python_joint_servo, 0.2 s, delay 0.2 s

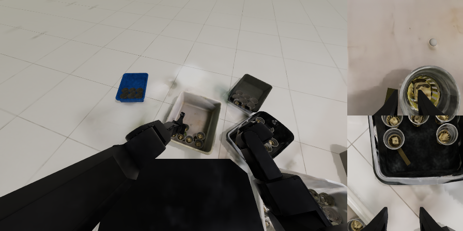R joints 2 18 13 -100 -6 -78 78, 406 -355 265, 20 -35 -92, -89 -45 -2, 33. L joints 35 13 -54 2 35 -10 -4, 559 -36 56, 43 -38 -82, -49 -86 14, 20. Torso joints 306. Base. Camera 219 26 810, 50 0 -87, 0 -100 0
right.servo_j([0.044, 0.318, 0.220, -1.753, -0.098, -1.364, 1.368])
right.gripper.move(0.033)
left.servo_j([0.602, 0.230, -0.943, 0.028, 0.614, -0.173, -0.077])
left.gripper.move(0.020)
torso.move(0.306)
base.move(0.000, 0.000, 0.000)

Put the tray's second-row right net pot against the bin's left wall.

right.servo_j([0.007, 0.199, 0.004, -1.663, -0.043, -1.407, 1.310])
right.gripper.move(0.034)
left.servo_j([0.435, 0.017, -0.942, 0.642, 0.606, 0.041, -0.402])
left.gripper.move(0.024)
base.move(0.000, 0.000, -0.001)
